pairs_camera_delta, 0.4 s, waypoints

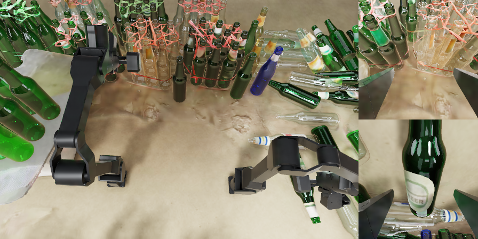R 464 207 771, -6 15 99, -99 9 -8, 86. L -218 -210 756, 1 -34 94, 100 3 0, 85. Camera 853, 2 -47 -88

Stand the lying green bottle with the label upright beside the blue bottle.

R: position x=-1 y=+27 z=+50 rotation rx=+0.0 ry=+0.1 rz=+0.5 | L: position x=+0 y=+0 z=+0 rotation rx=+0.1 ry=+0.0 rz=+0.0
